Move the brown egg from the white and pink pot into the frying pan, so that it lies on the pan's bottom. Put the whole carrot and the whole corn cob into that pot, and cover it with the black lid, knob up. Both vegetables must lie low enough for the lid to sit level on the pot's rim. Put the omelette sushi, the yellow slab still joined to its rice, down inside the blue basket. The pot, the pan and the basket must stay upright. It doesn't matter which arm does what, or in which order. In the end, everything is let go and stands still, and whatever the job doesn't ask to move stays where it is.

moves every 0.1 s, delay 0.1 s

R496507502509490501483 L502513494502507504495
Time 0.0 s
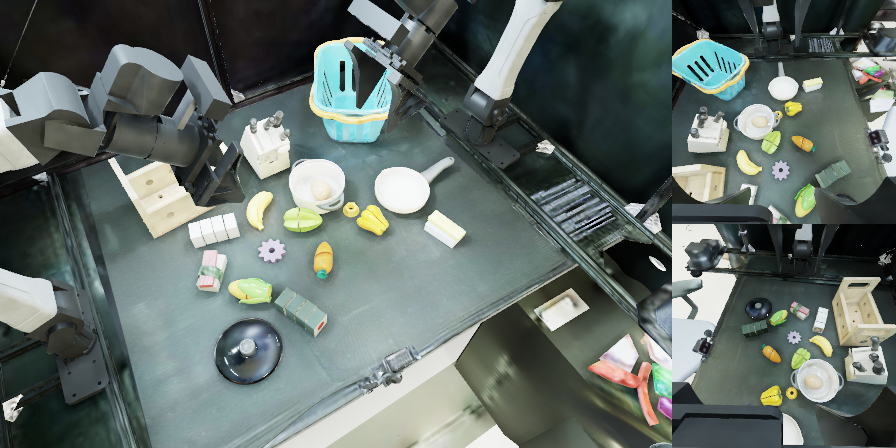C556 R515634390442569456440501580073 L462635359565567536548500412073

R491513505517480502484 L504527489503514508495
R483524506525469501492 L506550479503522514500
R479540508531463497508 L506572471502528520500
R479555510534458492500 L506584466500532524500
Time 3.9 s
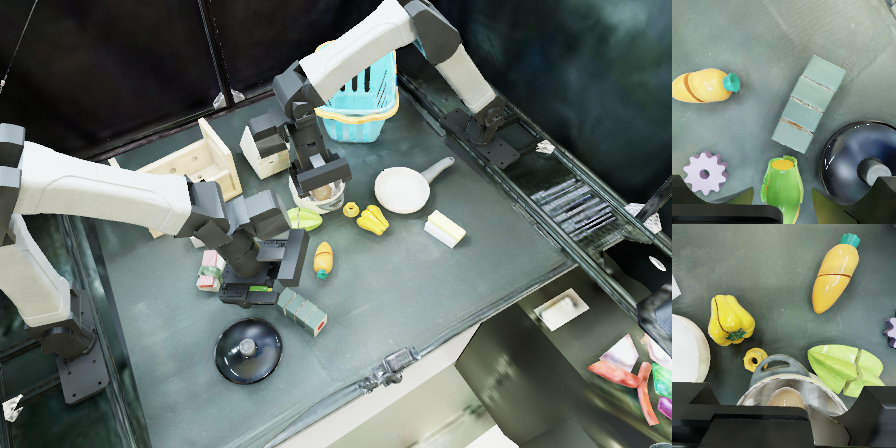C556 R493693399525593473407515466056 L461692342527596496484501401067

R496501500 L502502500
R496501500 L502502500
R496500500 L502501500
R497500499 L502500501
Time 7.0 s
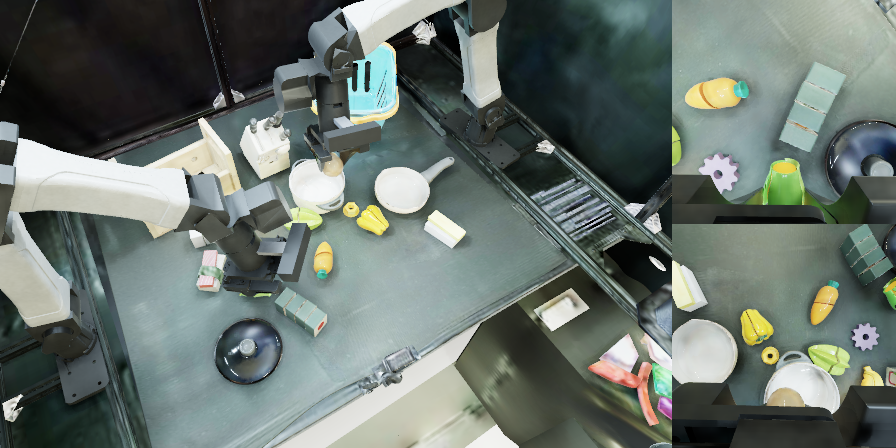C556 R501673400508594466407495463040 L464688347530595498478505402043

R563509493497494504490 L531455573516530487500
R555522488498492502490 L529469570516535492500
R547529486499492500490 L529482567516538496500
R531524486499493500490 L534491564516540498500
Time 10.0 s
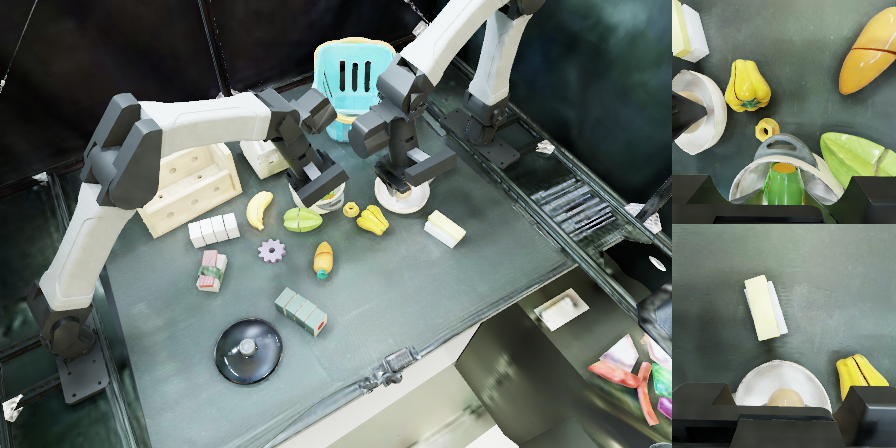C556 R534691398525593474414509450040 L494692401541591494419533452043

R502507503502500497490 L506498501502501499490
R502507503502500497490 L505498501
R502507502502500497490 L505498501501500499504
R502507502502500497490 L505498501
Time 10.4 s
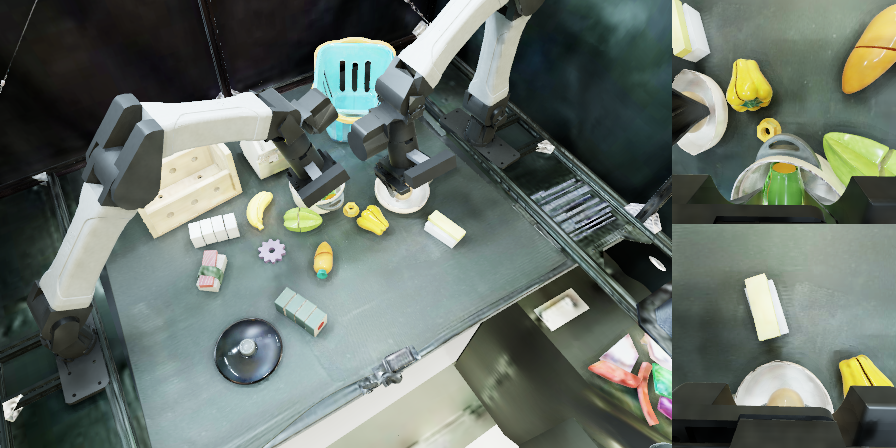C556 R535691398525593475414510450040 L494692401541591494419534452043

R501505502 L505498501
R500503501 L504498500
L502499501
hold
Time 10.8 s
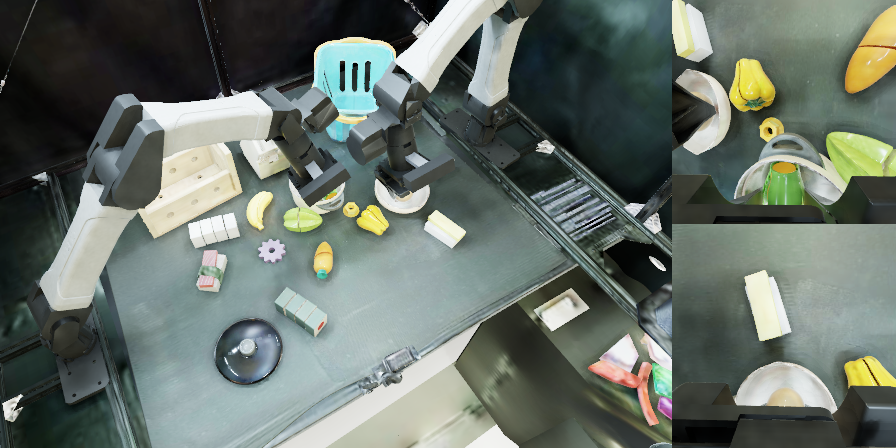C556 R535693399527593476414513450040 L494691402542591494419534453043

hold
hold
R499499500500500500514 L501500501501500500514
R499499500500500500513 L500500500501500500509
R500499500500500500511 L500500500501500500505
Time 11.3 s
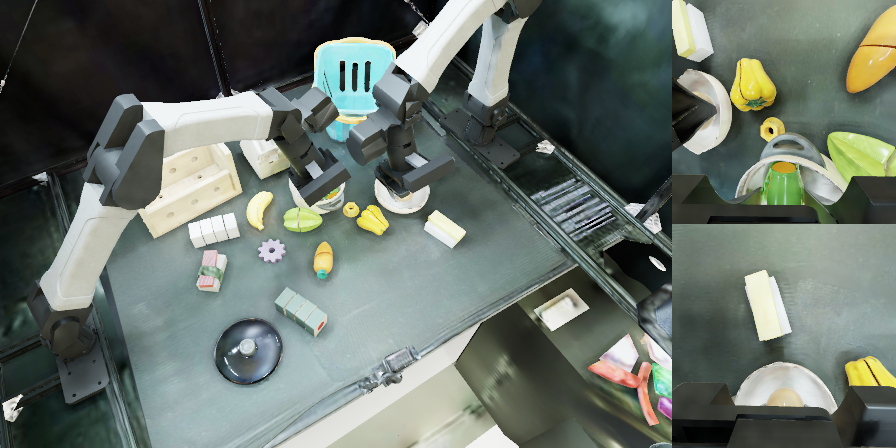C556 R535693399528593476414513450048 L495691402542590494419535453051

L499500500500500501495
L498500499
L498501499
L497501498
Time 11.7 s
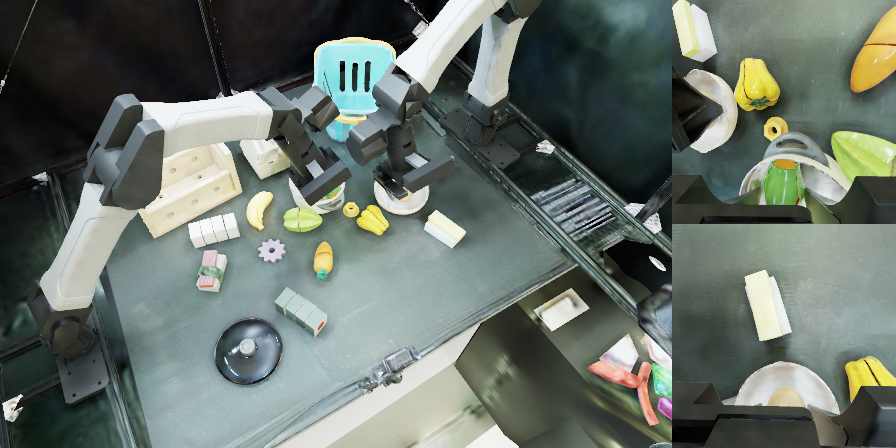C556 R535693399528593476414513450053 L495691403543590495419536453050

L497502498
L497502498
L497502498
R498482497495499507500 L494485497501500499500
R497466493490498513500 L491468495503499497500
R502455487489497514500 L487453491502491496500
R509454483491496512500 L483437488502483495500
R522472462493491508500 L489430483499472493500
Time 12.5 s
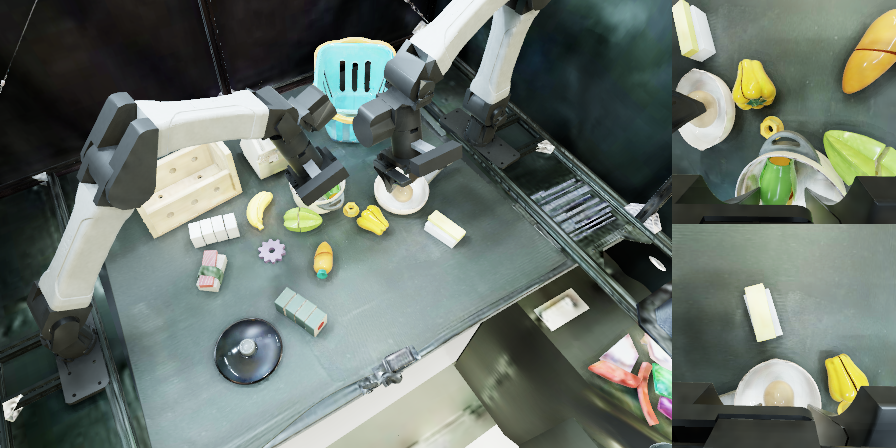C556 R533686397519593470414501449053 L494690402542590495420535452050

R529485443493487507500 L494434476495464493500
R538495440491485508500 L496455469490458494500
R539500443488485510500 L495473465486454496500
R530504459489489508500 L494485466484451497500
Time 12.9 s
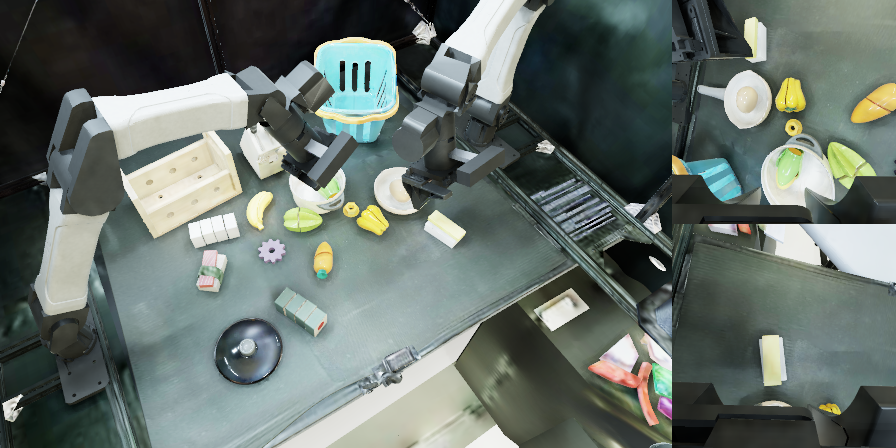C556 R546680380519592466427491433053 L494671395548587508442538428050

R523507474492492506500 L492489468483449497500
R508503486494498505500 L493491469484448497500
R499500491495501505500 L494494469484447496500
R497499496497502504500 L496495469485447496500
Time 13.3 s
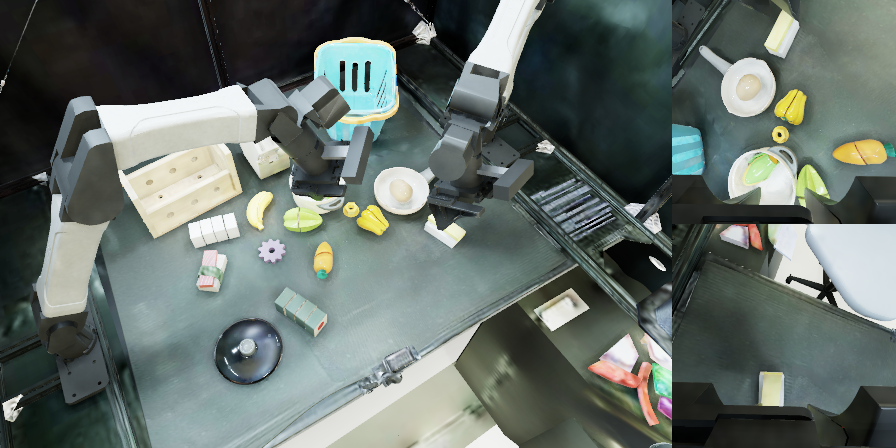C556 R554682372521591463435485426053 L493672385542590515481524405050

R497499498498502504500 L499498468486447495500
R498500500498502503500 L499500469487446495500
R498500500498502503500 L501502470488446494500
R498499501499502503500 L501503471489446493500
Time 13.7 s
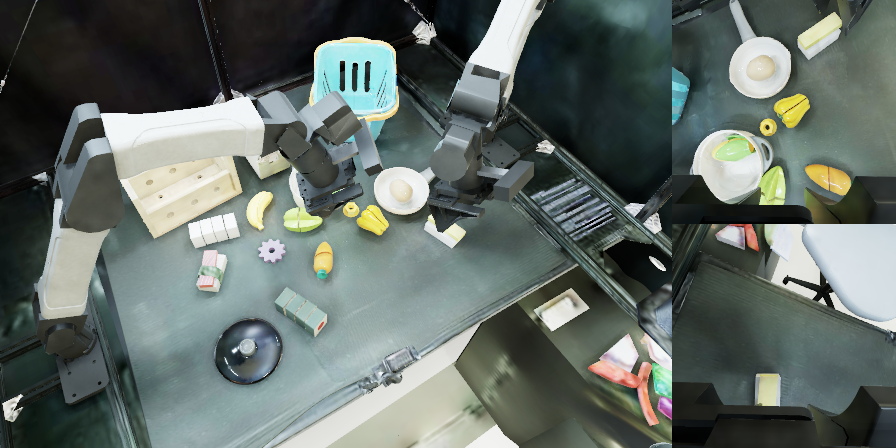C556 R554682371520590462435483426053 L494674377536591521523513404050

R498498500 L501504472490446493500
R498498499 L500506474491446493500
L498508475492446493500
L497510477493447492500
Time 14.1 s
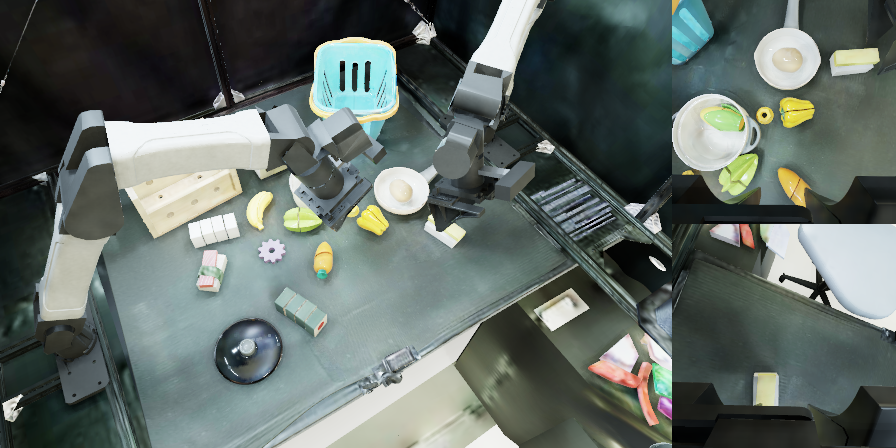C556 R553682371517590460434480427053 L497674368530590530571501429050

L496511479494447492500
L495509482496453492500
L496505486498459492500
L495504489499469494500
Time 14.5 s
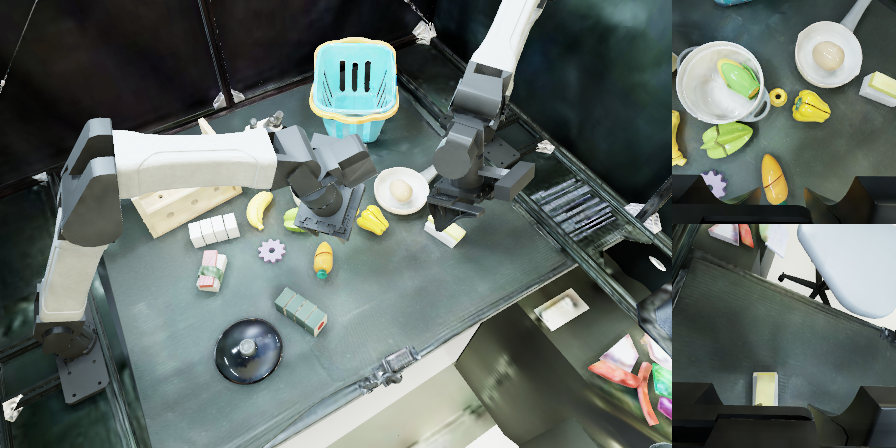C556 R553682371516590460434480428053 L497679361520591537595492468050

L495501491499476495500
L494498494500484496500
L493497496500490497500
L493496497500494499500
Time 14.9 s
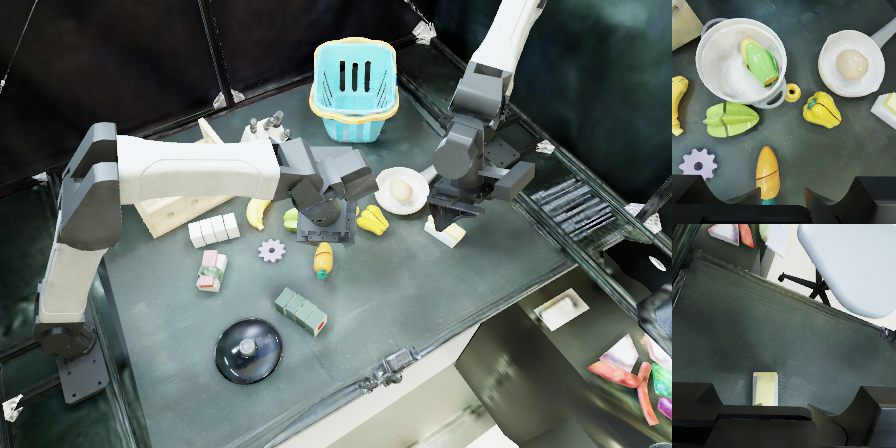C556 R553682371516590460434480428053 L498681359515590541599488490050

L495493498500496498500
L495492498
L495492498
L496492498
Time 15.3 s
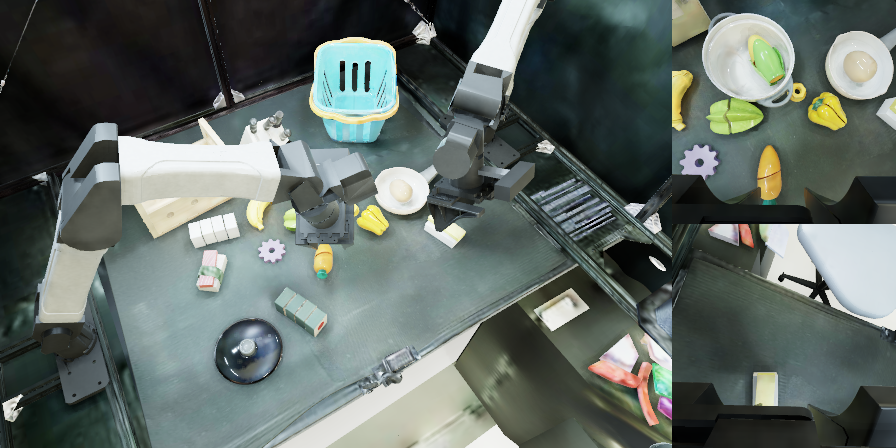C556 R553682371516590460434480428053 L497682359513590541599489493050

L498490499
L500491499
L499496499
hold
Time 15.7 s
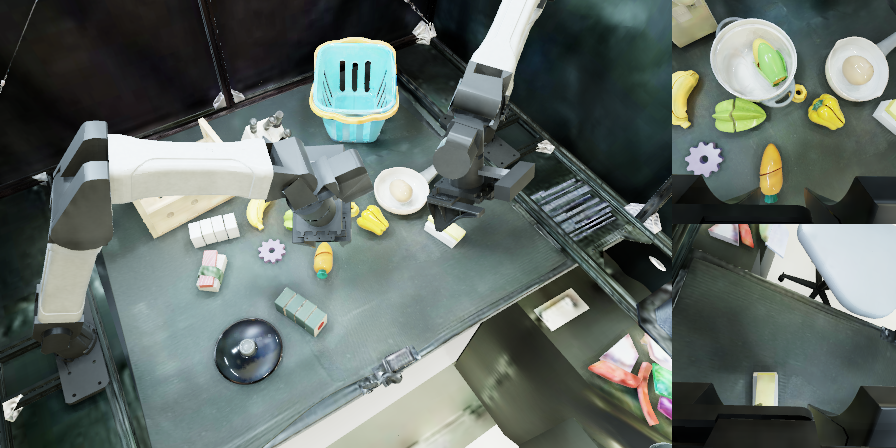C556 R553682371516590460434480428053 L496679359515590541599487494050

L499504499
L500503500
L501503500
L501503500
L501502500
L501503500
L501502500
L501502500
L501502500
R502512504504500497505 L500512501505499503500
R503523508508500495505 L499521502510498505500
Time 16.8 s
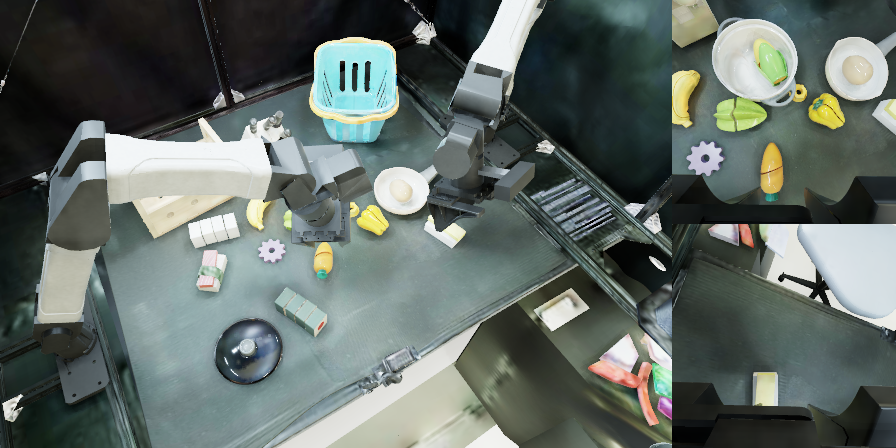C556 R553682371516590460434480428053 L496679359515590542599487494050

R505534511512500493500 L496534500510498508500
R507542512516500491500 L494545498508499510500
R507538512514500492500 L495545501504498509500
R505530510511500494500 L496538504502498507500
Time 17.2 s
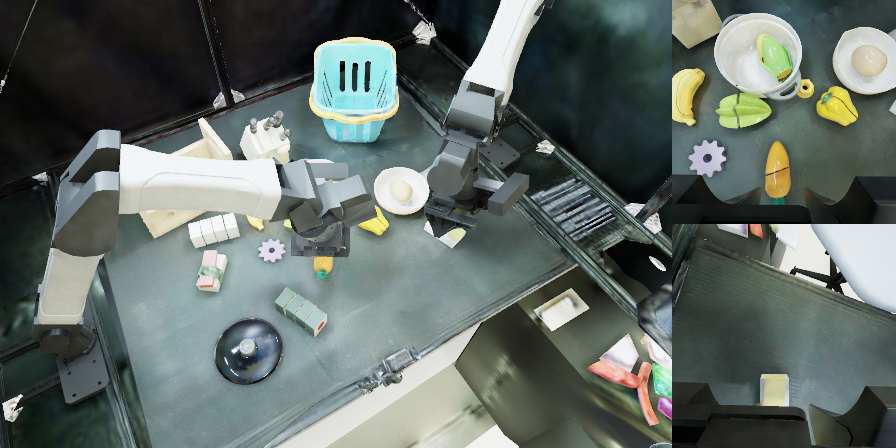C556 R554690374521593470433492426057 L494686356507587548600496493050

R504517506507500496500 L500523505502498503500
R502511503504500497500 L502513505
R502508502503500498500 L503509504
R501507502503500498500 L503508503
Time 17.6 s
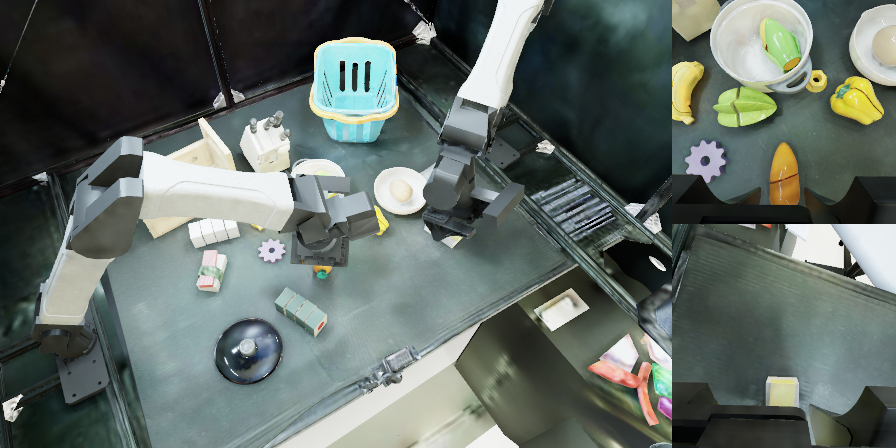C556 R555694375524594475433498426057 L493692357503587549600501493050

R501507502503500498500 L503509503
R501507502503500498500 L503509502
R501505501 L502509502
L500507501
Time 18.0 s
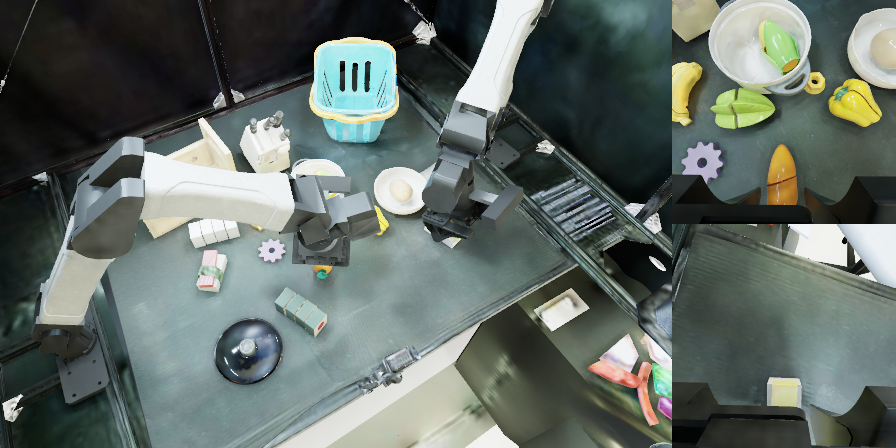C556 R555696376525594477433500426057 L493692357503586550600500494050

L500504501
R499498498
R499498497
R499498497
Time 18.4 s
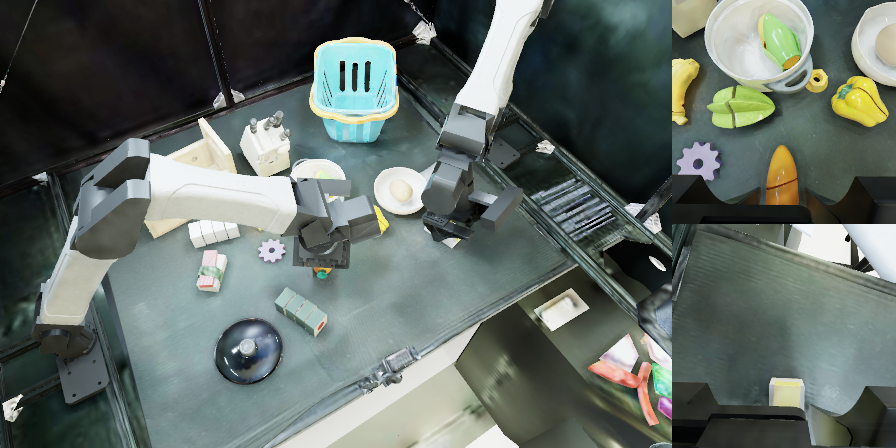C556 R556696377526594479433501426057 L493694357503586550600500494050

R499498497
R499498497
R499499498
R499499498
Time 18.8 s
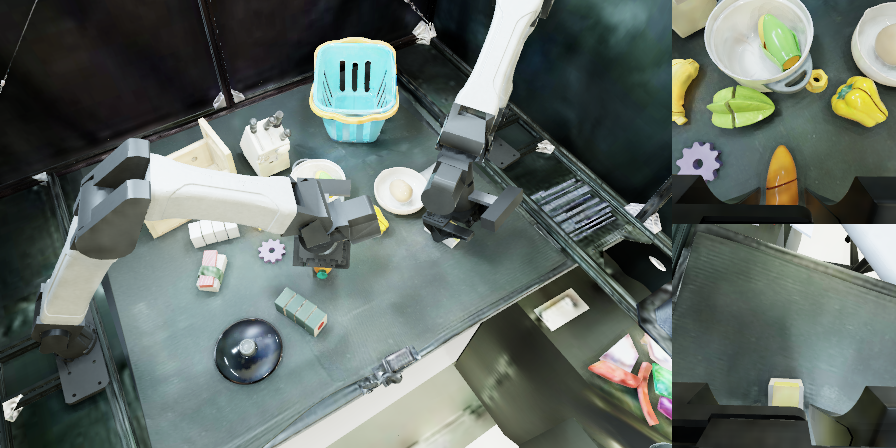C556 R556696376526594478433501426057 L493694357503586550600500494050

hold
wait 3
R500500500499500500471 L500499500500500500474
R500500500499500500471 L500499500500500500474
R500500500500500500482 L500499500500500500484
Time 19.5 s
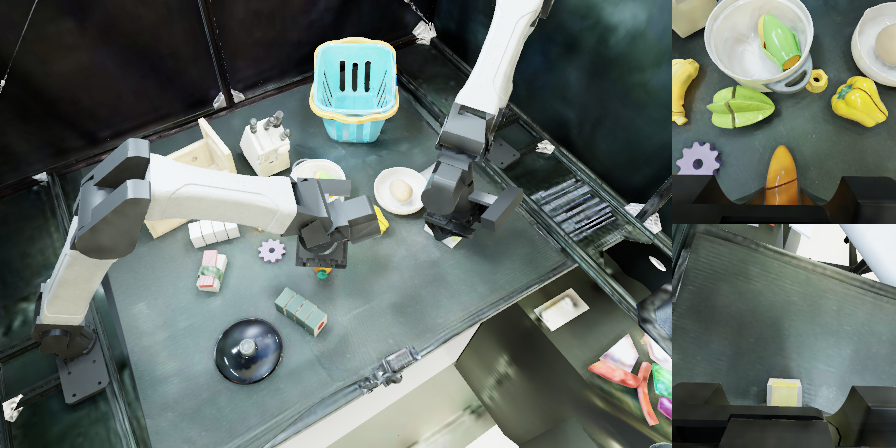C556 R556696376526594478433501426040 L493694357503586550600500494035

R500500500500500500494 L500499500500500500494
R500500500499500500494 L500499500500500500494
R500500500500500500494 L500499500500500500494
R500500500500500500504 L500499500500500500504
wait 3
R497482498492501503500 L499481505500498497500
R495464496485501505500 L497463510501496494500
R491437503473503508500 L491443528501488494500
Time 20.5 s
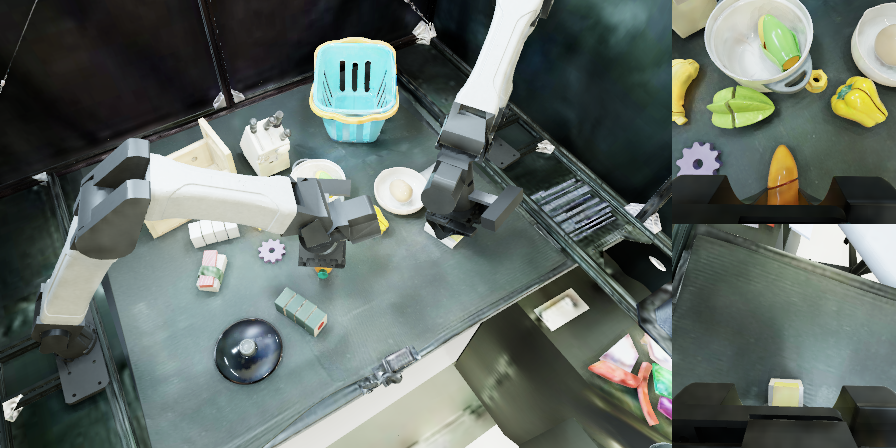C556 R555695376525594476433499426035 L494694357503586550600500494030

R488419511465505511500 L484425547502481493500
R483420529464509513500 L482424568502472493500
R481428541466512514500 L477436576501467495500
R477448557474517515500 L476471571499467499500
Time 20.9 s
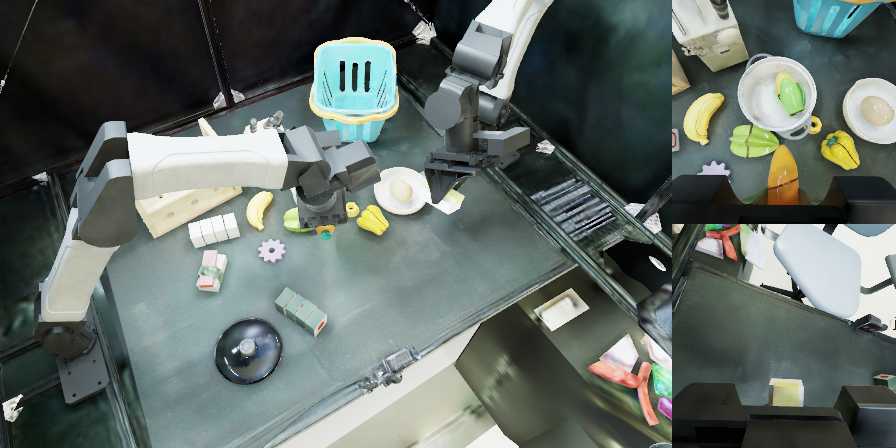C556 R548668379507580440429462441035 L494675373501585553599490514030

R474463566480520516500 L475512561496468504500
R471476571489525517500 L475538540493475508500
R469484573496527516500 L478538527493481507500
R469492573505527511500 L483518511495489504500
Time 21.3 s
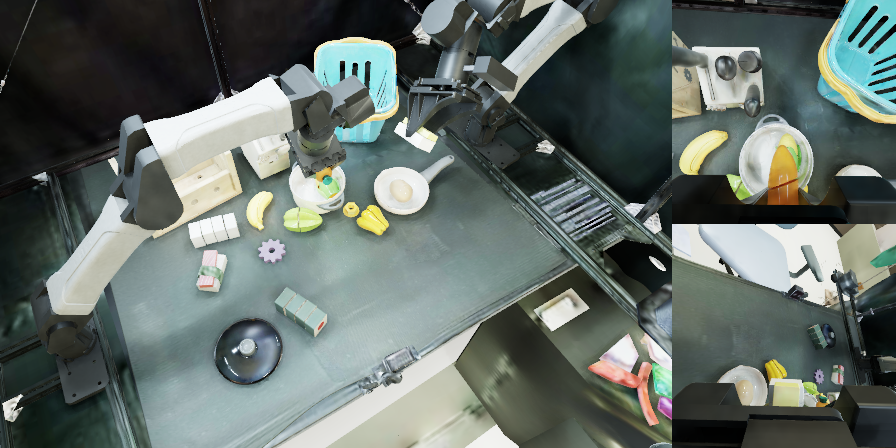C556 R535652402469561427428435476035 L491674396488585552589486543030

R468497575511528507500 L489500503498494501500
R468500575515526500500 L493492499
R465497576518524496500 L495493499
R461501579520521490500 L495493499
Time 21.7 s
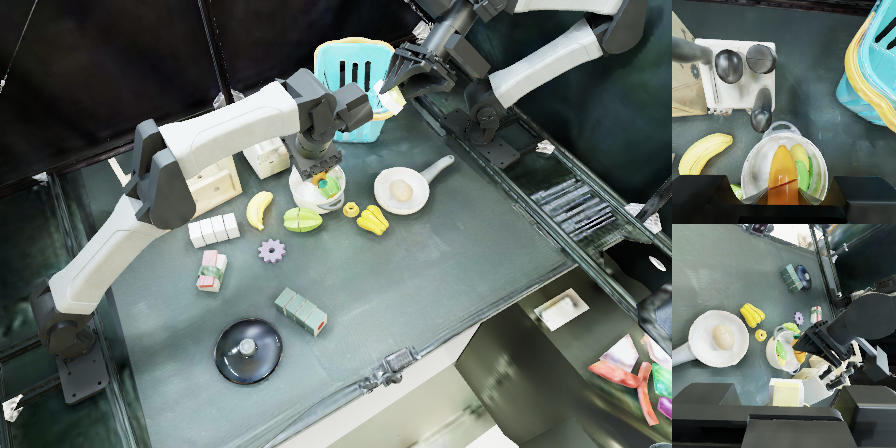C556 R523651426444563447427431496035 L489678398483586549586489549030

R462507581521519486500 L496494499
R468516574519514483500 L496495499
R474521566517510482500 L497495500
R483518549514506485500 L498495500
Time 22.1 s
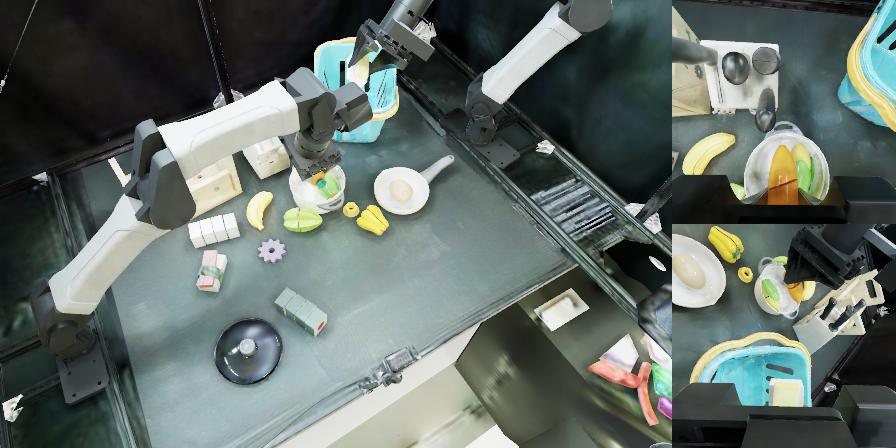C556 R510654448445577467418443503035 L489677398482586548586490550030

R488515537511504488500 L499495501
R496507522508502492500 L500495501
R501502513506501496500 L500495501
R503498508504501498500 L501495500
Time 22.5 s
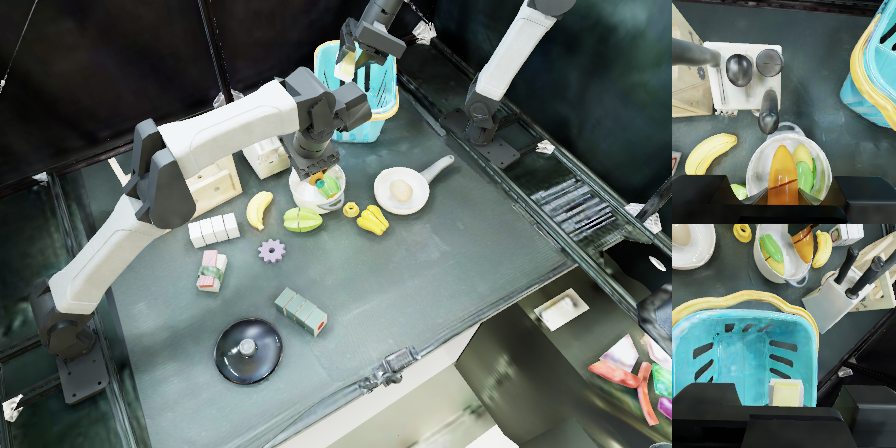C556 R504660460455586477411454502035 L488677398481586548586491550030

R503497506503501498500 L501495500
R503497505503501498500 L501495500
R502497505503501499500 L501495500
R502499504503501499500 L501496500
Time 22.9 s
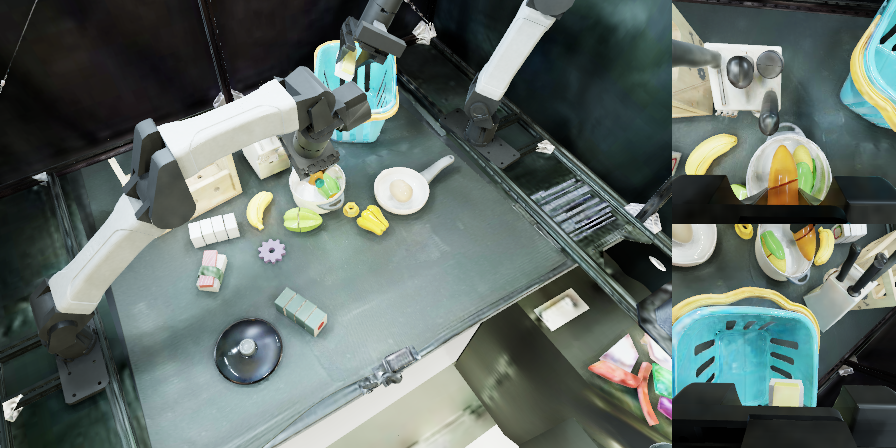C556 R505659461456587478411455502035 L488677398481586548586491550030

R502500503 L501497500
R501500502
hold
L501502500
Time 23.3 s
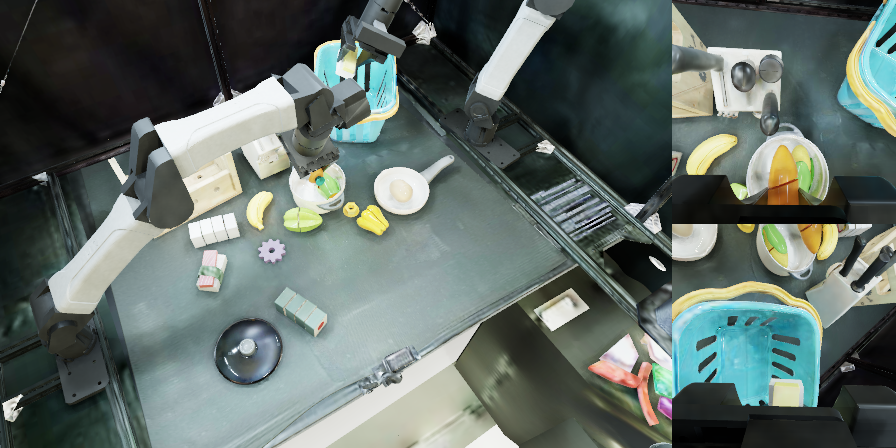C556 R505659462457588481410456501035 L488676398482586548586490550030

hold
hold
hold
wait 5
L500502499
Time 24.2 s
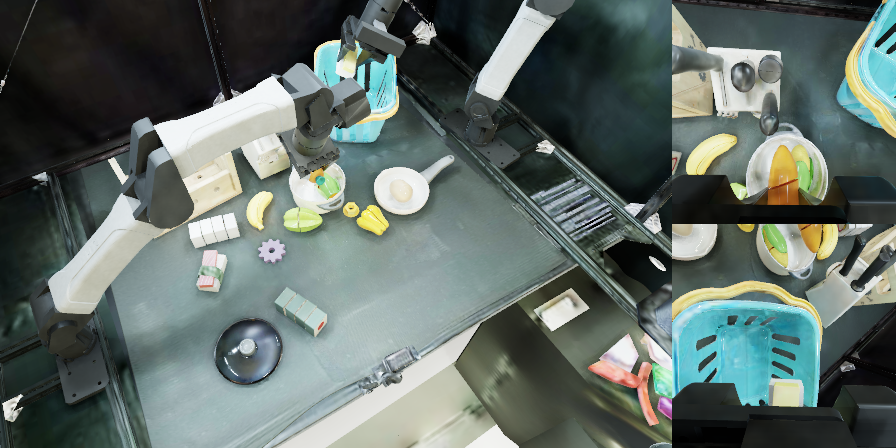C556 R505659462457588481410456501035 L488676398483586548586489550030

L500503499
L500502500
R500513499498499496500 L501505501500505501500
R500526500497499491500 L502506503501509501500
R502545499494499484500 L501510503501512502500
R505558498493499480500 L500507503501514502500
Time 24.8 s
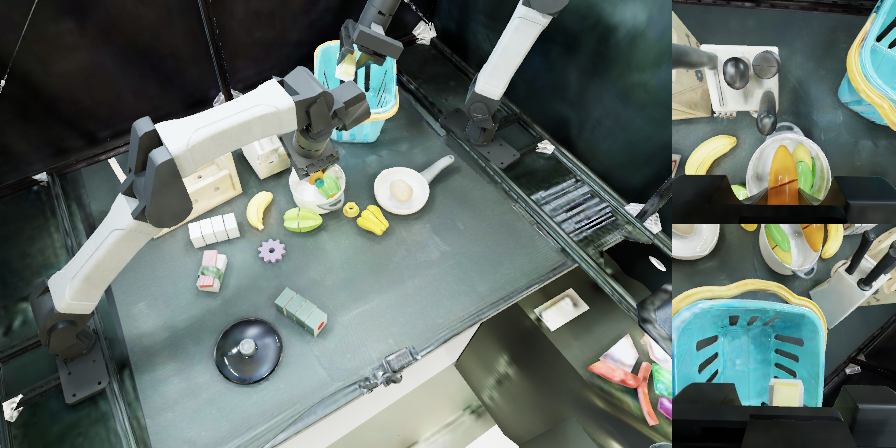C556 R505663462461590479408461501035 L487678397482586548588492547030

R509562497492500478500 L500509503501512502500
R512562496492500478500 L498513502500510503500
R513555496492500480500 L498517501499507503500
R513548496493500483500 L497519500498505504500
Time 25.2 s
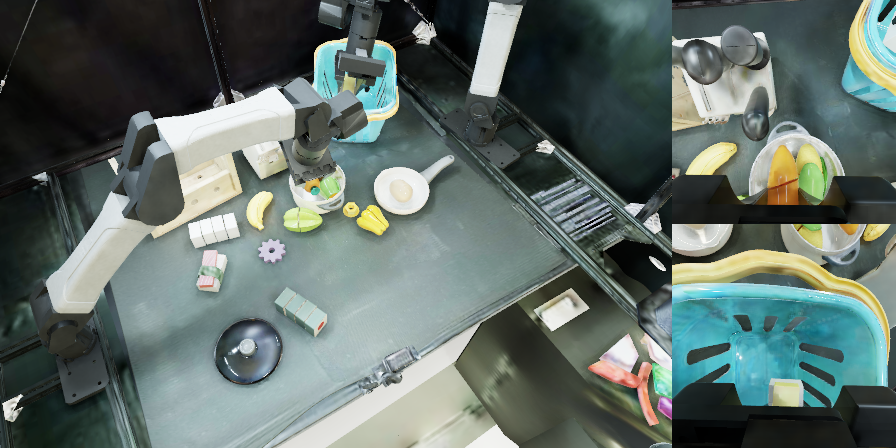C556 R506680462480594473402480503035 L486682397483586548592496539030

R511535496495500487500 L498512500499503502500
R509526497496501490500 L499510501
R506515498497501494500 L499510500
R504508499498501497500 L499508500
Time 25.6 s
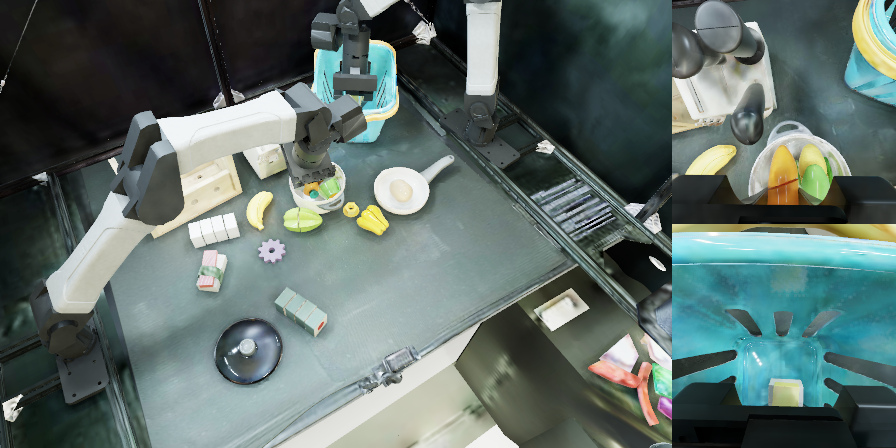C556 R509693461496595468400497503035 L485685397483586547593499536030

R502503499 L499507500
R502502500 L499508500
R502502499 L499507500
R502502499 L500504500
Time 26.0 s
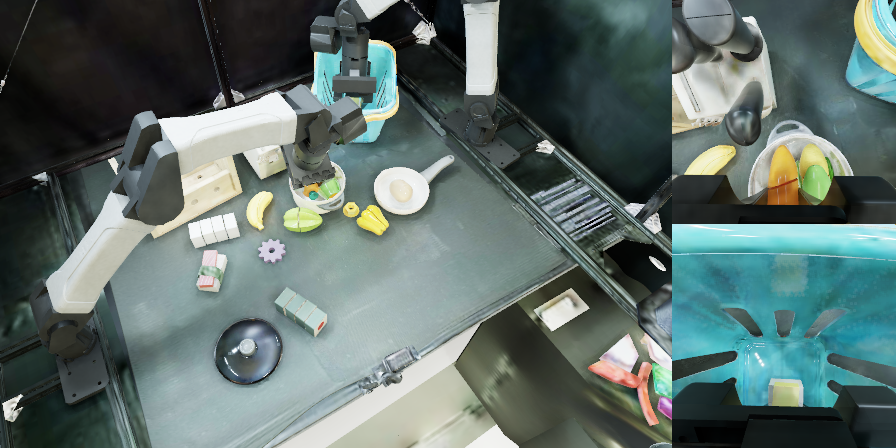C556 R510694461498594467400499503035 L485686397482586547593499536030

R502502499 L500502500
R502502499
R502502499
R502502499
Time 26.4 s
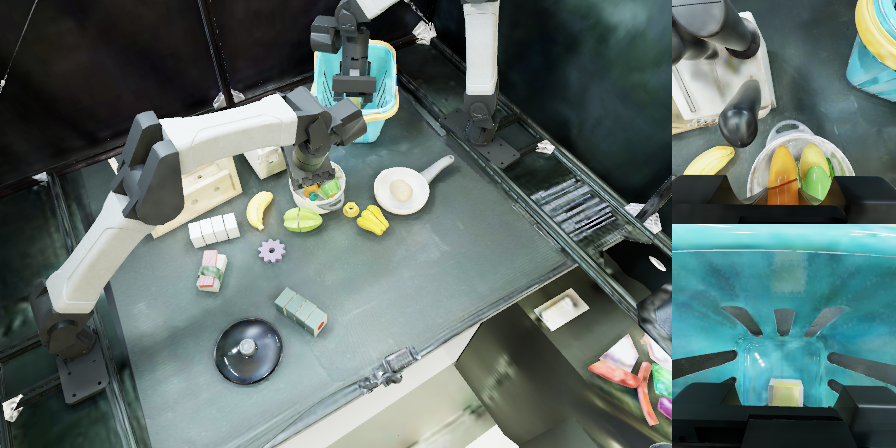C556 R510694461498594467400499504035 L485687397483586547594500535030

R502502498
R501502498
R501501499
R501501499
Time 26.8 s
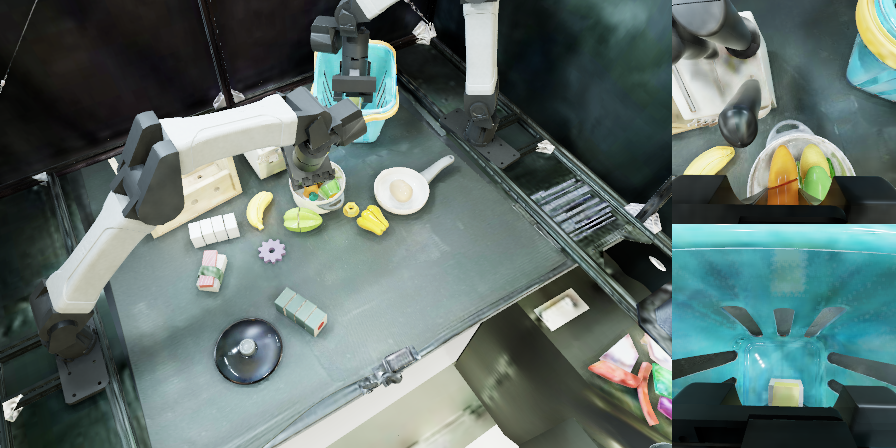C556 R510694461498594466400499504035 L485687397483586547594500535030

hold
hold
R501501500500500500514 L500500500500500500514
R501501500500500500514 L500500500500500500511
R501501500500500500511 L500500500500500500508
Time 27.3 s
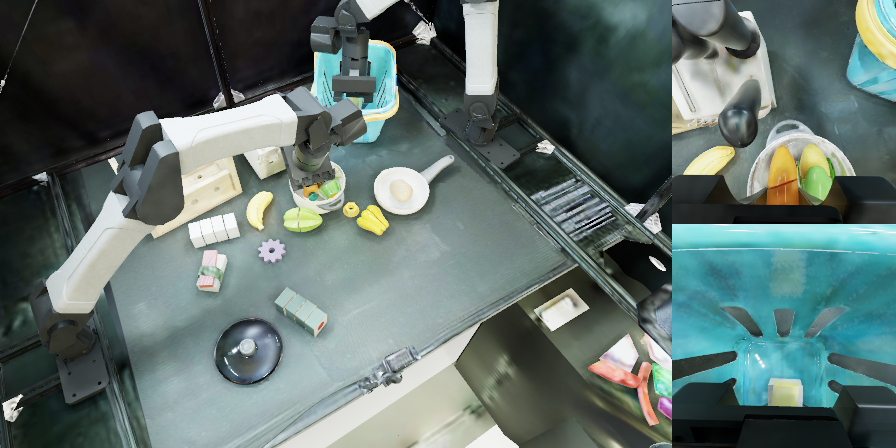C556 R510694461498594466400499504044 L485687397483586547594500535039

hold
hold
hold
hold
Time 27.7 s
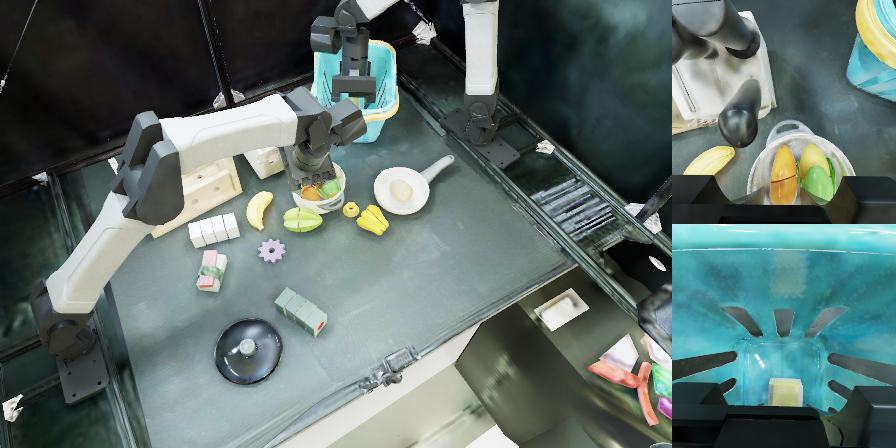C556 R510694460498594466400499504048 L485687397483586547594500535040

hold
hold
hold
R498484501502500506500 L500484501502500497500
R497468502504500512500 L500468501504500495500
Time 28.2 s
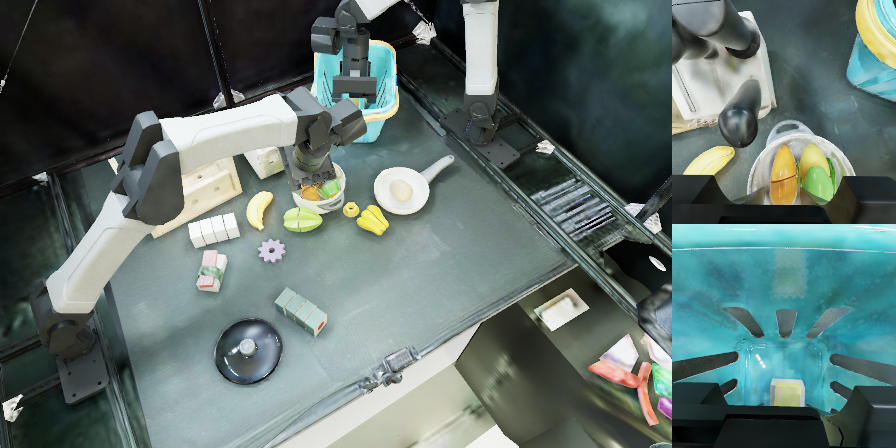C556 R510695460499594466400500504048 L485687397483586547594500535040

R495442503508500522500 L499456497504500493500
R491420504511500530500 L499445494505500491500
R495412504512500533500 L495450471501502492500
R501416502511501532500 L491462448496503494500
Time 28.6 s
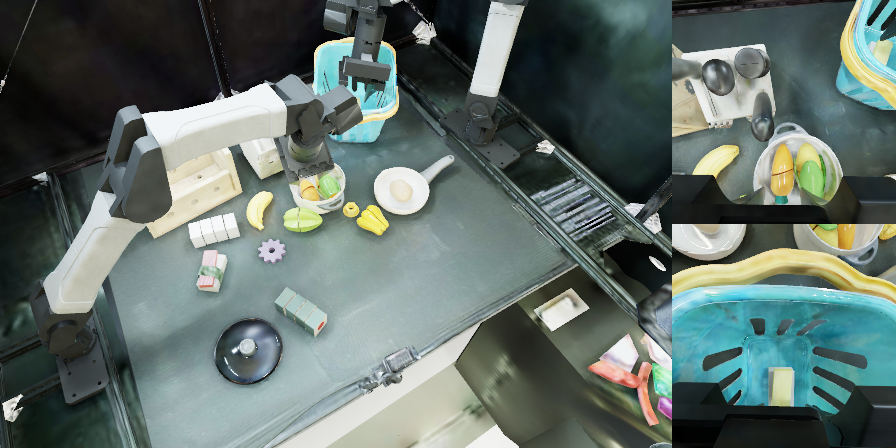C556 R510679461479594473402479503048 L485677397487586550593493535040

R513434497509501527500 L489482428493506496500
R520447493508500523500 L494496416492508495500
R521465492506500517500 L495506410493510494500
R517475493505499513500 L497507413495511491500
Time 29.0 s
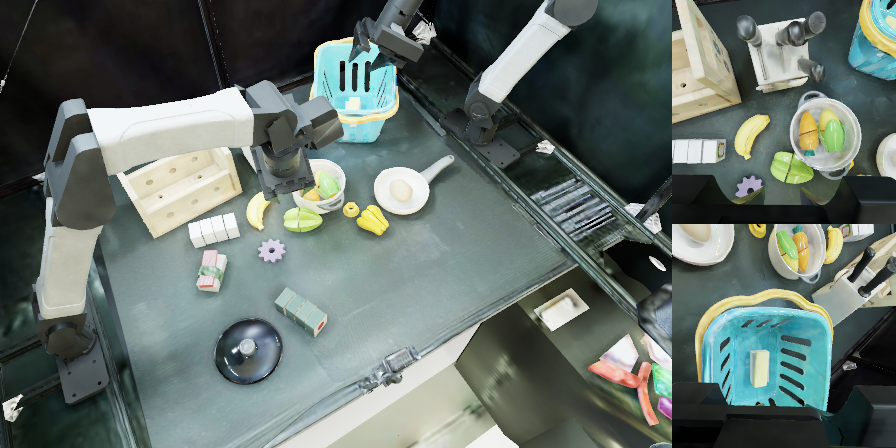C556 R512659460454587481412453501048 L478672380490588546595495530040

R510487496503500507500 L498506417496512488500
R505493498501500504500 L499504419497514486500
R501496499 L500503419497516486500
R501496499 L499504419497518486500
